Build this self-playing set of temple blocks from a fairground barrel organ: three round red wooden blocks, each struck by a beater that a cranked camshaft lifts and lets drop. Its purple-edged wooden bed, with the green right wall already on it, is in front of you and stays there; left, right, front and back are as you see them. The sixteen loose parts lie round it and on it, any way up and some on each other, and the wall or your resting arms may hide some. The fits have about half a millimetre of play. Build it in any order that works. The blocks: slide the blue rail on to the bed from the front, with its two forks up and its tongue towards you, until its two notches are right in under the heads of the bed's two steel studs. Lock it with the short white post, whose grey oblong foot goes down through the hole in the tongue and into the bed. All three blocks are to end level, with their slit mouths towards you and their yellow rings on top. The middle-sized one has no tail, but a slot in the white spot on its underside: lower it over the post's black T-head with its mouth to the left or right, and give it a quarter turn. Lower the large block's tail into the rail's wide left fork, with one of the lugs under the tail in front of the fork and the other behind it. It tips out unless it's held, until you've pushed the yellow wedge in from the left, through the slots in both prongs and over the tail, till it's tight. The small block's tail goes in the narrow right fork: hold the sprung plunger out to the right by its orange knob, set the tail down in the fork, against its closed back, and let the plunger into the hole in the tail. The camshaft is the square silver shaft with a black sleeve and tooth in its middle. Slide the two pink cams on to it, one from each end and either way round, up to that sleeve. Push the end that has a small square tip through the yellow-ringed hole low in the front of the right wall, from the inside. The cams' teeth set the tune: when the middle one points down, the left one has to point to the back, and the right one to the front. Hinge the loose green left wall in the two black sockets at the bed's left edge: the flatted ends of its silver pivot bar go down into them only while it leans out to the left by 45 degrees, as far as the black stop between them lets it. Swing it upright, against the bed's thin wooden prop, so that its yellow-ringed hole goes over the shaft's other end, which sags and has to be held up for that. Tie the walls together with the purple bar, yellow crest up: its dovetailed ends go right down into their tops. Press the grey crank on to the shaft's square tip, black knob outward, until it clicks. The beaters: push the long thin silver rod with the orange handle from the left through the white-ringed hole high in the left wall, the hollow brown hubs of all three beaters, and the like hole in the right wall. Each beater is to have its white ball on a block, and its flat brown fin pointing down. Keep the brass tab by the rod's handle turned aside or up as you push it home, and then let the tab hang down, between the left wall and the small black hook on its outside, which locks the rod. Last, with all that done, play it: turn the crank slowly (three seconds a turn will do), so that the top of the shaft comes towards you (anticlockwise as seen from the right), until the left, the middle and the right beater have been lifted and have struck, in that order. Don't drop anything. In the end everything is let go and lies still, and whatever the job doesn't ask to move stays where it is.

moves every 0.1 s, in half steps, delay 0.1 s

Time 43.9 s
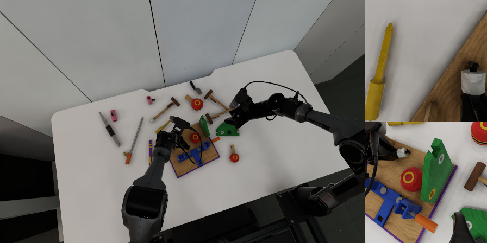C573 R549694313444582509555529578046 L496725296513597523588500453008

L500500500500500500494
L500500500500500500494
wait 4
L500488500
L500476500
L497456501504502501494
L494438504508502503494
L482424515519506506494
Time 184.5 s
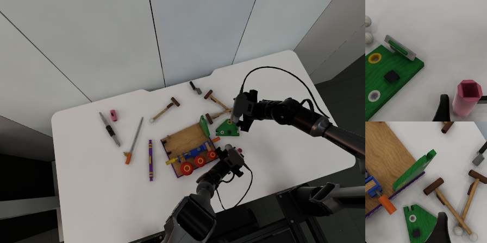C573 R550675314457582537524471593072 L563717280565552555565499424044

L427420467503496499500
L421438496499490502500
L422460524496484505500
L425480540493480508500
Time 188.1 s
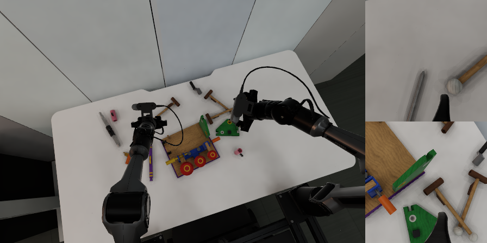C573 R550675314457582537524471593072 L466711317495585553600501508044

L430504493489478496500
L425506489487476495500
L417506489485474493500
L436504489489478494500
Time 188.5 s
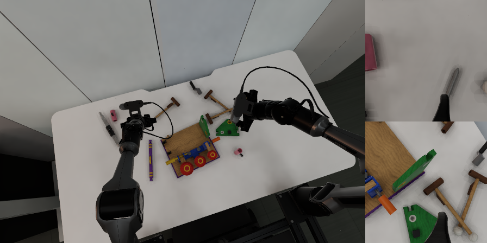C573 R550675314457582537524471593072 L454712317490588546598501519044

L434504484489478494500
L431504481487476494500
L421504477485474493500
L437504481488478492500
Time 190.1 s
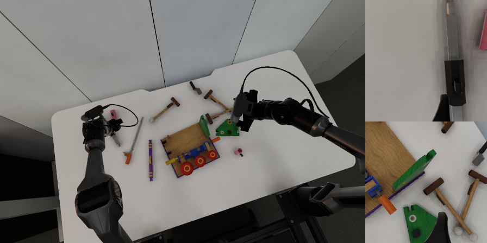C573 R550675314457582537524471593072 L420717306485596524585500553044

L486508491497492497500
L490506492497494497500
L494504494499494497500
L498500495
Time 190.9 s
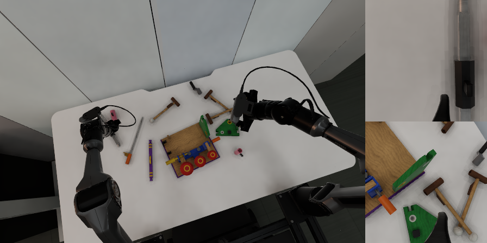C573 R550675314457582537524471593072 L418719305486596522583499556044

L498504499501500498500
L499510502
L501514504501502496500
L500518506
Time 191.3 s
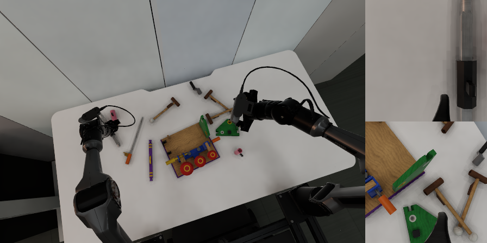C573 R550675314457582537524471593072 L418719305486597522582499557044

L499518508503504497500
L499512510
L496512511
L495514513
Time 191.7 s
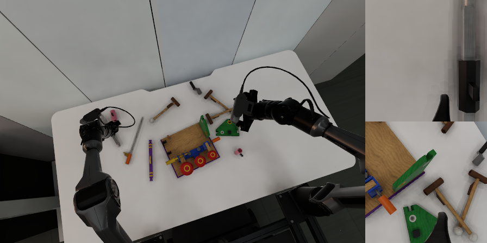C573 R550675314457582537524471593072 L418722304489597522583497556044

L495514513
L495514513
L495514513
L495512513
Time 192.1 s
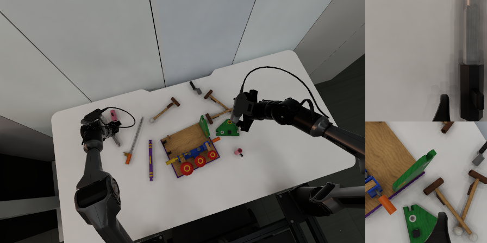C573 R550675314457582537524471593072 L418725305489597522583497556044

L495514513
L495514513
L495514513
L498508512
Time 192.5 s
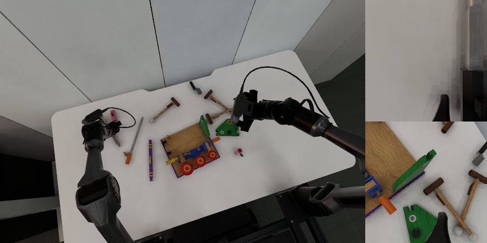C573 R550675314457582537524471593072 L417728306489597522583497556044

L499502510
L499498510
L499498510
L499498510
L499498510
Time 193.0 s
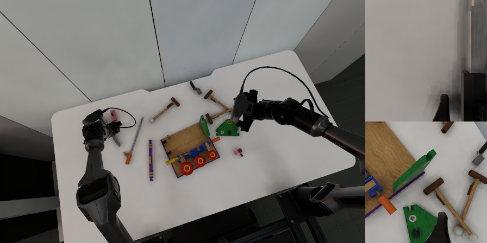C573 R550675314457582537524471593072 L417729306489597522583497556044

L499498508
L499500504
hold
L500500500501500498460
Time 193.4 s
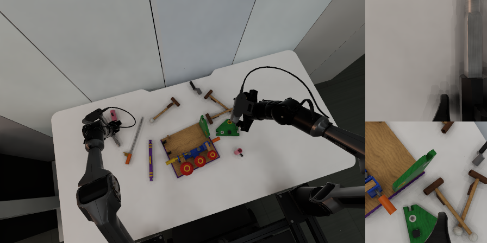C573 R550675314457582537524471593072 L417728307488597524583496555044

L500500500501500498460
L500500500500498500471
L499500497500498500480
L499500497500500500480
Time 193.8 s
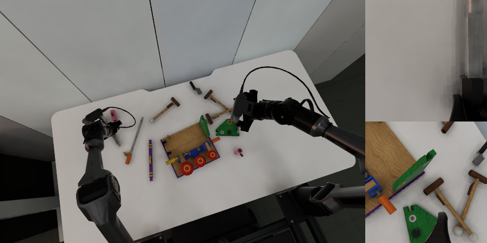C573 R550675314457582537524471593072 L417728307489596524583496555022

L501500498500500500480
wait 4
R506498515506508502462 L500488500
R511496529509516503462 L500474500
R514492545516526510476 L502456501501504503490
R517490555519532513495 L505440504502506505490
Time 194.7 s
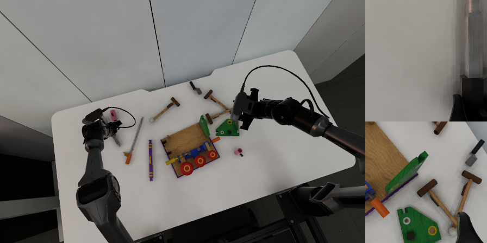C573 R550674317457580542528468590037 L417728307489597524583496555022

R514486553520532522500 L515436511506518513490
R510482552523530527500 L526438517509528518490
R498476542521524532500 L537446521511538525490
R489472532519518538500 L540446526512540527490
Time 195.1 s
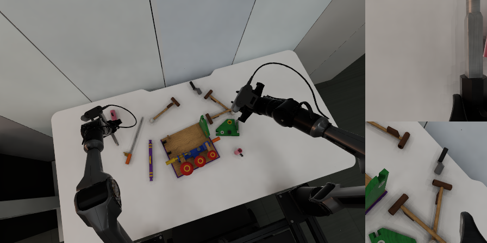C573 R552670327457569559547461579035 L419720308486595528588499548022

R479470518513510542500 L543446527514542528490
R472470507508504545500 L543444527516542529490
R465474490501496547500 L549444525516544527490
R460478476495488547500 L551442524516544527490
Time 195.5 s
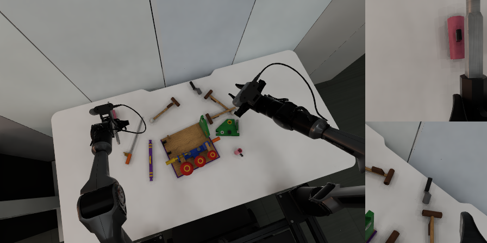C573 R548665331448552567561467572035 L426713311481591537596508528022

R458484462490482543500 L556442523516544527490
R459488454484480541500 L558442522518544527490
R462496445479476537500 L561442519519544525490
R464500439473474535500 L564444516519544524490
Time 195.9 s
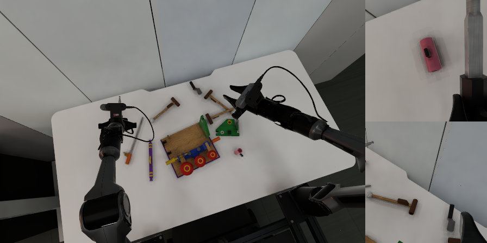C573 R542661326431540560560485579035 L435707313480585549598519506022

R468504432469474530500 L568444511519544524490
R469508428468472527500 L573444510519544524490
R475512424465472522500 L576446505519546524490
R480514423464472519500 L579446504520546522490
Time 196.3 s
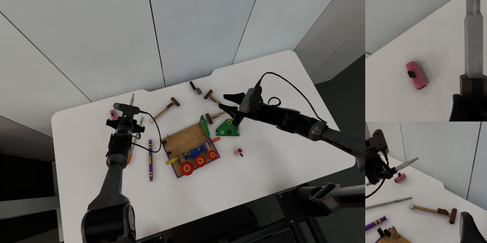C573 R536660316417535544549507587035 L445700313484578560594531485022

R485516421459472514500 L581448498518546521490
R487518420458472511500 L584448495518544521490
R491520421457474509500 L586448489521544518490
R494522420458474507500 L587450485522544516490
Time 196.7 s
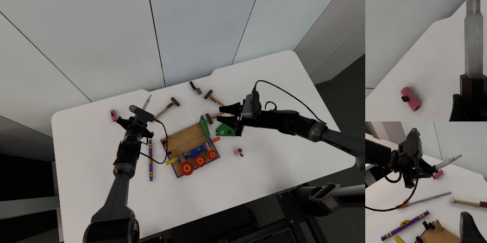C573 R533661304409534523534529590035 L457694311492572569584542465022

R498518444470482502500 L561460493517532512490
R497518446470482500500 L563462490515532511490
R494520443468482500500 L569462483516534510490
R495518452473486499500 L558468484515528507490
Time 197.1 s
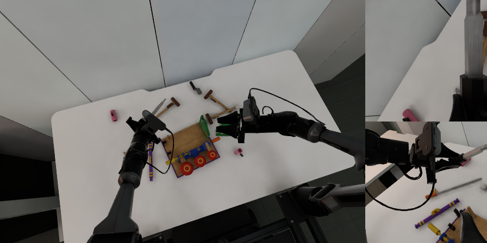C573 R532663295406534508523545586035 L467689309501566575572551454022

R475524456477488499500 L563466481515530507490
R453532459482488498500 L570466475516532508490
R453528465485490499500 L562468479514528509490
R470512481491496501500 L566468474516530510490
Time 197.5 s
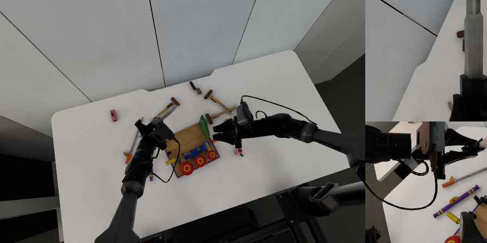C573 R528667288407536496518555582035 L477686305511562578562557446022

R487500495 L570468467518532508490
R494496500 L561470470516528508490
R494496498 L564470467517530506490
R495496496 L562470466515530505490
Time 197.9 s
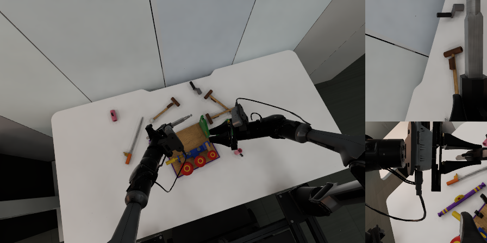C573 R525668287407536495517557581035 L487683299521557579549564441022

R495498496 L561472464515530505490
R496498499 L544478477511522504490
L536480481510516501490
L532480481510514501490
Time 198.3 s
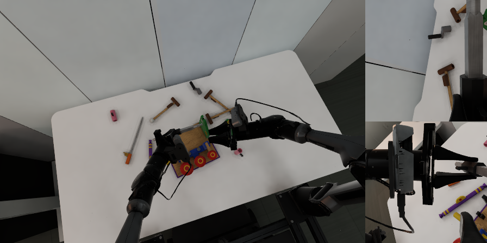C573 R525668287406535495517557580035 L494681294531553579540568438022

L534480480510516501490
L531482483510514501490
L526484486508512501490
L523484487508512503490
